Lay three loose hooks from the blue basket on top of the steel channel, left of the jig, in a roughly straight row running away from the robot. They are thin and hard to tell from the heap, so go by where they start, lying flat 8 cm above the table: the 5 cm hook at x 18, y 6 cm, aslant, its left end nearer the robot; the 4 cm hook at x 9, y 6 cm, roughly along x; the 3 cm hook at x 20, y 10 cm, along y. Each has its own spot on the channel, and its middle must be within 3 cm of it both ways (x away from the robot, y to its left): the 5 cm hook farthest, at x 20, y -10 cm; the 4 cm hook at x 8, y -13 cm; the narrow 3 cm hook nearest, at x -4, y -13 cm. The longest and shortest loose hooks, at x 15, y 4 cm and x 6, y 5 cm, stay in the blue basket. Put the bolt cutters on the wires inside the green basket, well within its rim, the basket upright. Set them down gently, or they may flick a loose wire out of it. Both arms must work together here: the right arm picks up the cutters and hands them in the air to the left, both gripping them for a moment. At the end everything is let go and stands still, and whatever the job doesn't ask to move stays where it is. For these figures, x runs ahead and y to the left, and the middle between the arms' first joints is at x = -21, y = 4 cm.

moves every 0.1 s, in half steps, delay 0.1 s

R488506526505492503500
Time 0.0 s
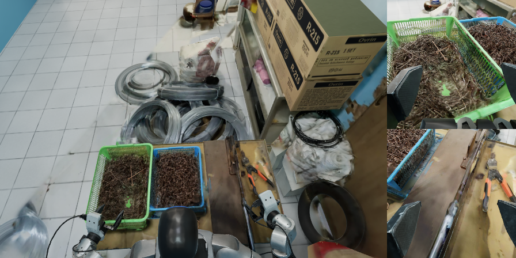C555 R554727318466560572591502541082e565721255 L414727312531527591595495469082e417746253

R473510553513482507500
R475510546511484507500
R474514549509482506500
R468514558510480509500e506504528
R466512568514478509500e508506537
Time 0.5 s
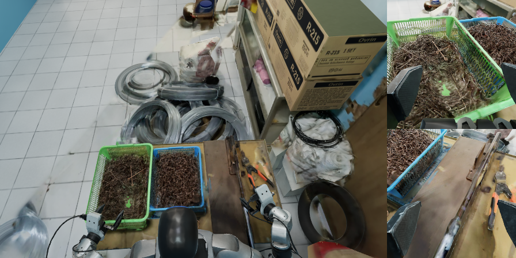C555 R549729327456553572586504550082e566724260 L414727312531527591595495469082e417746253

R460514567514476509500
R454514567515476507500
R453516569514476503500
R469512546508484502500
R464512541504486499494
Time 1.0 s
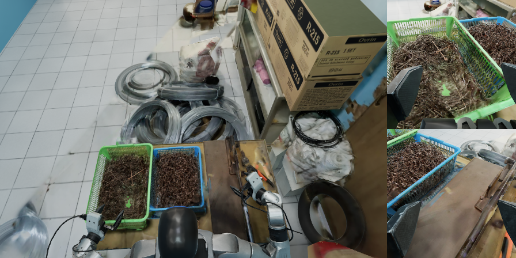C555 R540732342439542568576504565082e568726270 L414727312531527591595495469082e417746253

R453512545505484497494
R438508554507478497500
R457510535502486498500
R454512529499488494493
R442508530500486492493
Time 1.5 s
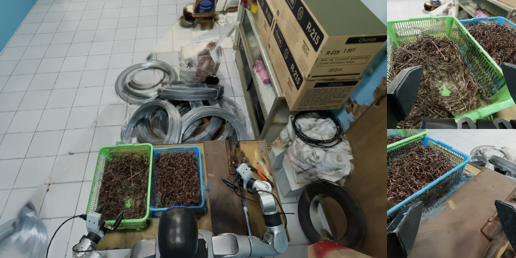C555 R530735351432541561568503573075e568725281 L414727312531527591595495469082e417746253

R426504536500482490500
R452510522497490493500
R451514515494492490492
R438510519494490488492
R422502525495486487495
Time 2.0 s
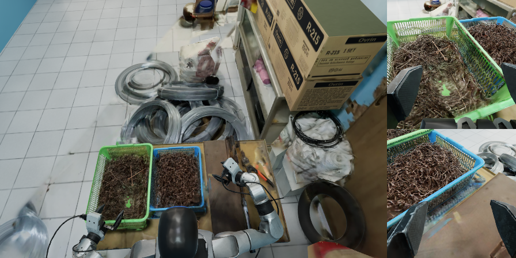C555 R518737357429546554561501579065e565724291 L414727312531527591595495469082e417746253

R449508515494490488500
R454512514492492488492
R442506520495490487492
R424500526495488485500
R453506518497494487500
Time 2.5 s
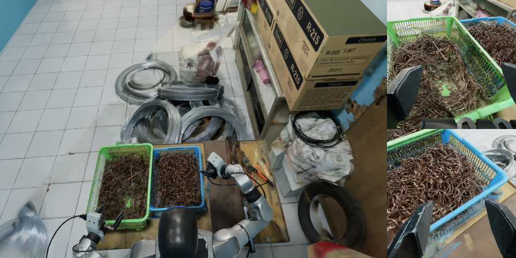C555 R503738361428554543552502585055e558723305 L414727312531527591595495469082e417746253

R455504518497494487492
R444500522499490487492
R424496528497486487495
R454498520498492489500
R454498520498494489492
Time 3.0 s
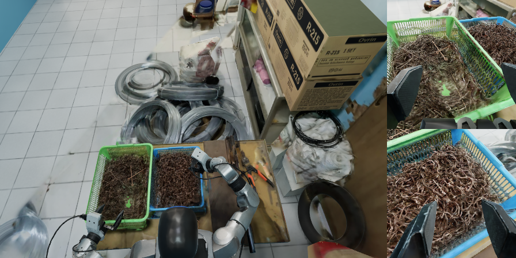C555 R490741364430562534546502589047e546720316 L414727312531527591595495469082e417746253

R441494523501490488492
R420492527499486487500
R453492524500492490500
R458504523502494490500
R447512525504492491500
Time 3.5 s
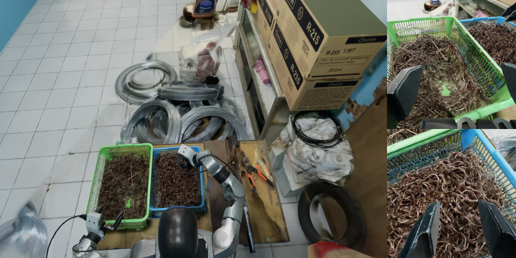C555 R478744368433570526540504592039e533716323 L414727312531527591595495469082e417746253

R426516526504486491500
R457502525506492493500
R475512519507496495500
R484524515507498497500
R478524505506494499500
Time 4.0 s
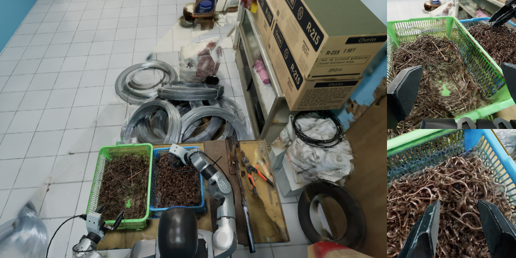C555 R469751372436573522536504593039e521716325 L414727312531527591595495469082e417746253

R490516508508496500500
R492504506508496500500
R493512503507498497500
R496512501
R498512500
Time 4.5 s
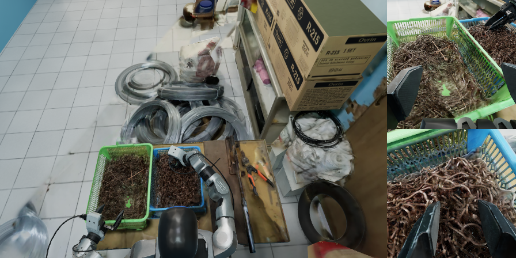C555 R467755373433571522533502594039e520718325 L414727312531527591595495469082e417746253

R500512498499500494461
R501512496499500494461
R504512499499502494476
R508510500499504494495
R510510502499504494500
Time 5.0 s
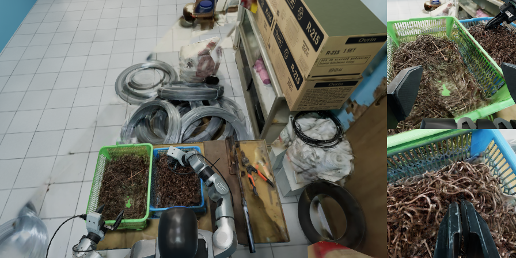C555 R465755372432570521531502595002e519719325 L414727312531527591595495469082e417746253

R510512502497504493500
R510512502497504493500
R508484500500504492499
R508456500500504492499
R517418489499502494499
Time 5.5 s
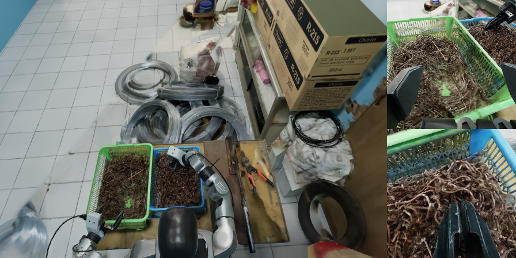C555 R466755372434572522534503594002e519718325 L414727312531527591595495469082e417746253

R515380481
R501400480505494503499
R488444483503494503499
R485472493503494503499
R486472497505496503499
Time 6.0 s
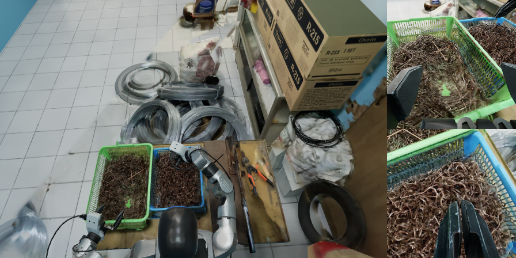C555 R471743371437575522536503593002e523711325 L414727312531527591595495469082e417746253

R486472499507496504499
R486472499508496502499
R486472497507496504499
R488472499507496504499
R486472499507494504499
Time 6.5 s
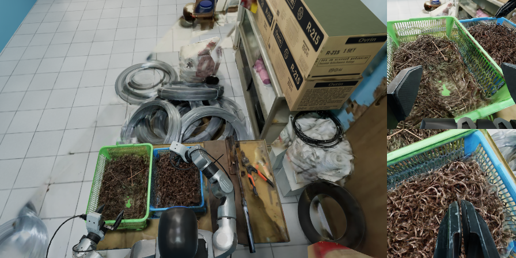C555 R471743371437574522536503593002e523711325 L414727312531527591595495469082e417746253

R488474499506496501499
R488474499506496501499
R486474497508496502499
R488476497508496502499
R488474497508494502499
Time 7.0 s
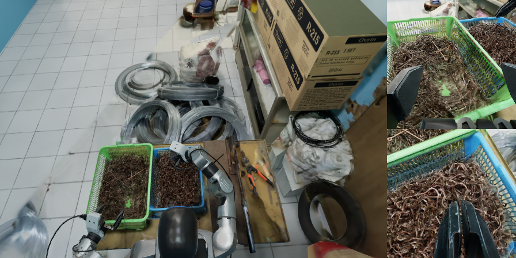C555 R471743370436574521536504593002e523711325 L414727312531527591595495469082e417746253

R490476500506496501499
R489476502506496501499
R489476502508496502499
R488474499508496502499
R486474499508496502499
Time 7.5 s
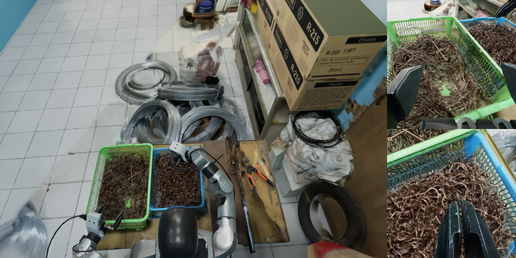C555 R471743370436574521536504593002e523711325 L414727312531527591595495469082e417746253

R488474499508496502499
R490474500508496502499
R514476483506488499499
R539480464507482497499
R534482461507480495499
R528482451505476495499
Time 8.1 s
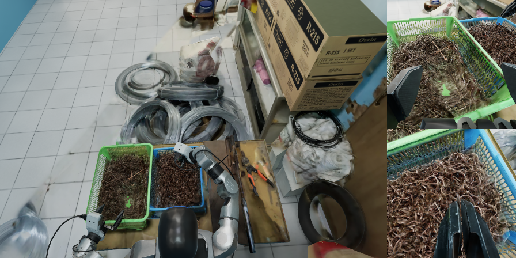C555 R477743368437575520533502594002e529712324 L414727312531527591595495469082e417746253

R534482450505474495499
R556484451505476495499
R523484460505478497499
R523482460507478497499
R535484455507476497499
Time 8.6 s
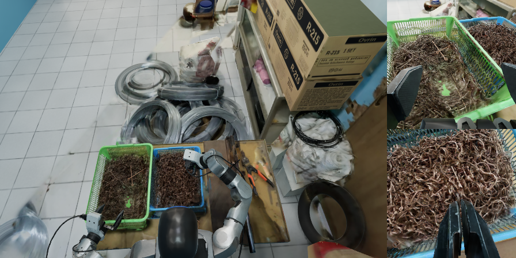C555 R488743359439578511520502598002e541712320 L414727312531527591595495469082e417746253

R553484449507474495499
R525482463506478499499
R525482465506478499499
R536484459507478497499
R554486453507476495499
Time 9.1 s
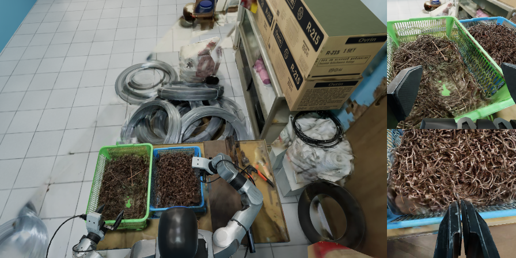C555 R499745350441581503508502600002e551712314 L414727312531527591595495469082e417746253

R528482467509480498499
R524490467508478500499
R532498458509476498499
R545504449507474495499
R522492466509478498499
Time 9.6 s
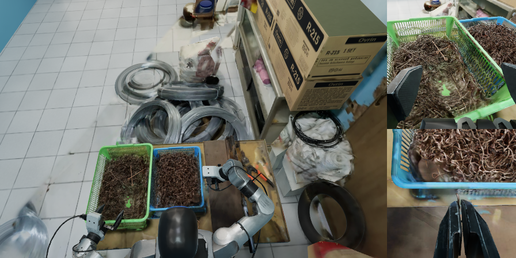C555 R511747340445583494495503600002e559711305 L414727312531527591595495469082e417746253

R516498467509478498499
R522512458509478496499
R533522446508476494499e522478448
R515508469511480498499e512478468
R512514468508482500499
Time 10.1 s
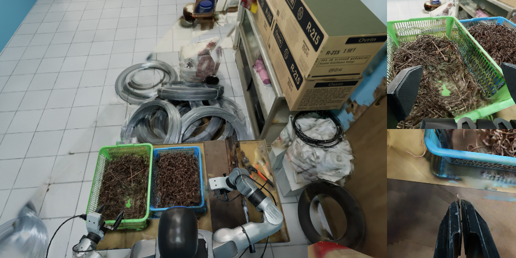C555 R519752330450586488481503598002e564709296 L414727312531527591595495469082e417746253

R514530456504480499499
R521534452505480497499
R515534460507482497499
R514540466507484497499
R504526481506488499499
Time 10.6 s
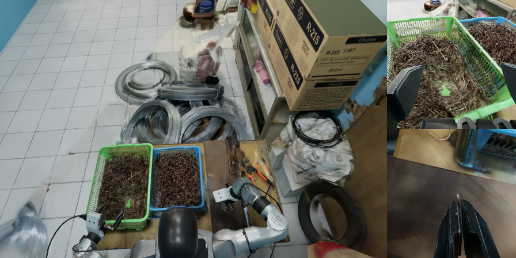C555 R524760320453587483471504596002e566706290 L414727312531527591595495469082e417746253

R499518496506492501499
R497514503506496501499
R497512503
R497506505
R497500505504500501519
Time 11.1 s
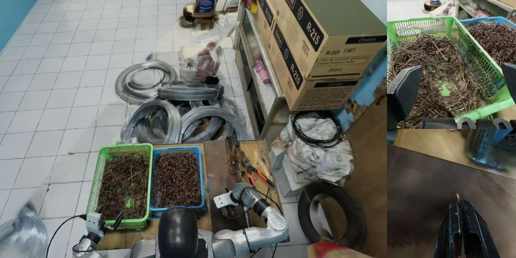C555 R524765318454587482467503594002e566707289 L414727312531527591595495469082e417746253

R497498505504500501519
R497496505504500501512
R497494505
R497494505
R499494504
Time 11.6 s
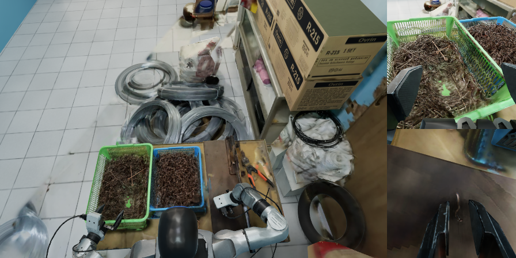C555 R524766318454587482468502595019e566707289 L414727312531527591595495469082e417746253

R499494506
R499480506502498500505
R497466505502498500505
R491448512504498501513
R483436519504500501511
R484452515503498503506
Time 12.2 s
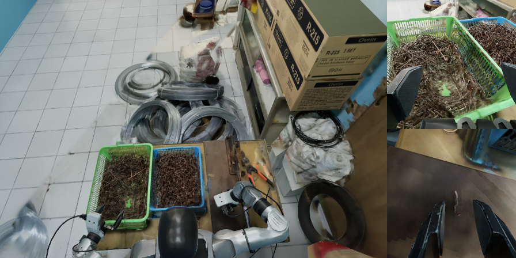C555 R524761319455587482468502595030e566706289 L414727312531527591595495469082e417746253

R490472508
R493486505
R495488505
R495490505
R492490506
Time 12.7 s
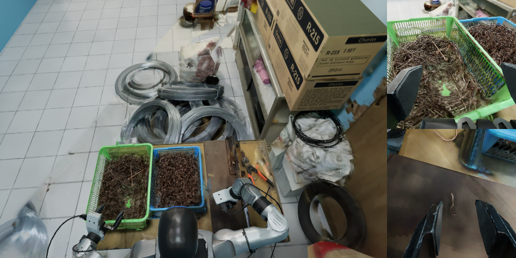C555 R523758320455587482467503594034e565706292 L414727312531527591595495469082e417746253

R492490506
R494490507
R494490507
R494488507
R495490505
R495490505
R494490507
R478468526507502497500
R463448547508502494500
R442430567509502490495
R435428575507502485500
R433448569507498487500
R440470554503494488500
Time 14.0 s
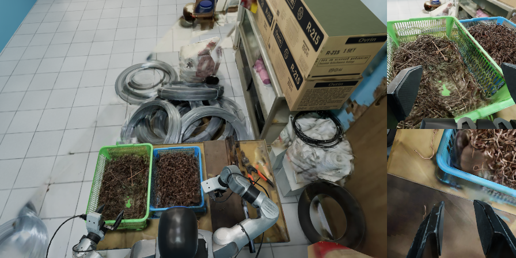C555 R511747331459590484464500593030e560709303 L414727312531527591595495469082e417746253

R442482546504488491500
R461484534506492493500e457474535
R458490531507488495500e456472531
R444492530505482497500
R423494534504474499500
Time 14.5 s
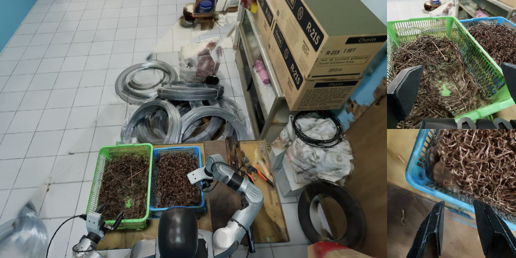C555 R500745339467592481456502590030e547707316 L414727312531527591595495469082e417746253

R450490530507484497500
R452494530509486498500
R440498529509484498500e432480519
R421502531509478498500e411480521
R449496525508488500500
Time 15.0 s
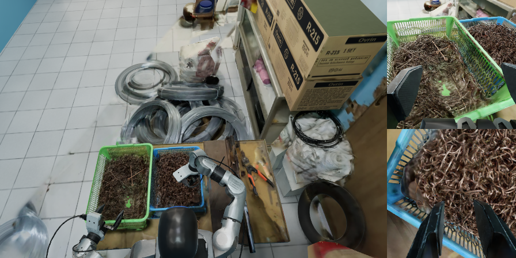C555 R486747344473593477442503582030e533707323 L414727312531527591595495469082e417746253

R468514515506492501500
R477528511505496503500
R478530507505494503500
R488520508506496501500e490496500
R492510508508498502500e494488499
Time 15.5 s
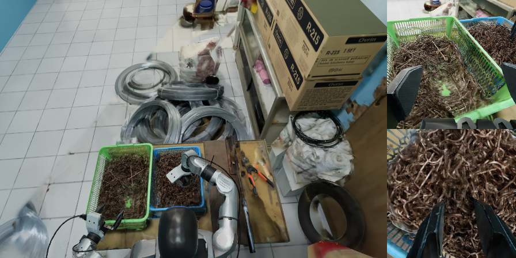C555 R480754346474593476438503578029e525709325 L414727312531527591595495469082e417746253

R495516505
R495516503
R494512501
R496512501500500498471
R496512499500500498470
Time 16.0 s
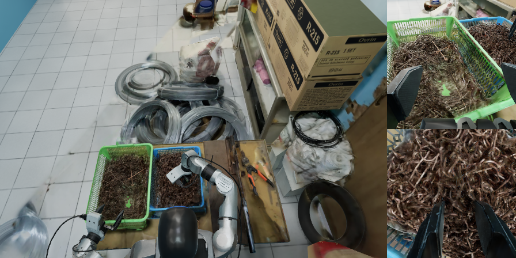C555 R479755347472593477437501578023e524708325 L414727312531527591595495469082e417746253

R495512503502502498484
R493512503
R493512503
R493512503
R493484503
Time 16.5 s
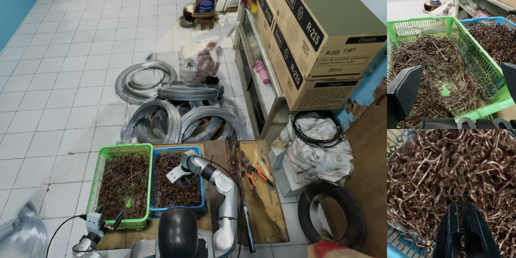C555 R479755346473593476437502578003e524707325 L414727312531527591595495469082e417746253

R493456503
R510418500
R522382501e510428484
R514406503503498505498e509442486
R499454496501496504498
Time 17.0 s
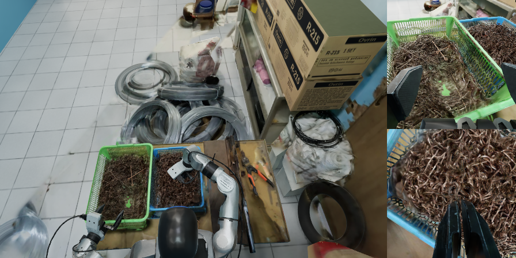C555 R483743348475594478439502579003e525702324 L414727312531527591595495469082e417746253

R493484496
R492484498
R494484501
R494484501
R494484501
R494484501
R494484501
R494486501
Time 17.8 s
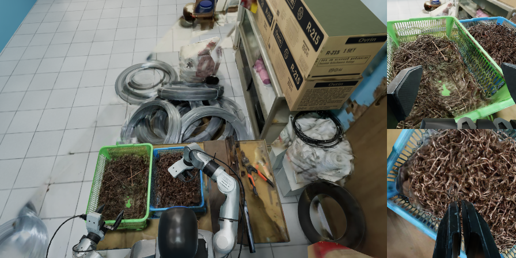C555 R483741347474594477438502579003e525699323 L414727312531527591595495469082e417746253

R496490501
R498494500
R498496500
R498496500
R496496499
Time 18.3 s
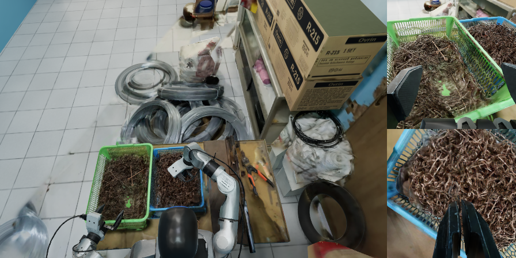C555 R483740347474594478438501579002e526698323 L414727312531527591595495469082e417746253

R498496500
R498498500
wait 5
R526500502502512500498
R555502502502524500498
R576508501500530500498
R577518495497530497498
R567518495497528497498
R566520497497528497498
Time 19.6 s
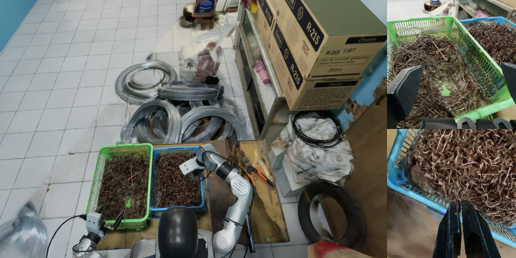C555 R496739348470594485455500589002e538697319 L414727312531527591595495469082e417746253

R570524498496530499498
R568524499498528500498
R564534498498526500498e539500472
R564542498498526500498e535504473
R566546499496528499498
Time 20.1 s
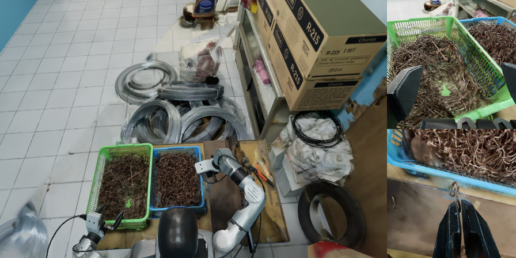C555 R512744348467594492477500597002e549697312 L414727312531527591595495469082e417746253

R556556498496524499498
R549568499498522498498
R544568498498520498498
R529568498500516500498
R518572500500512500498
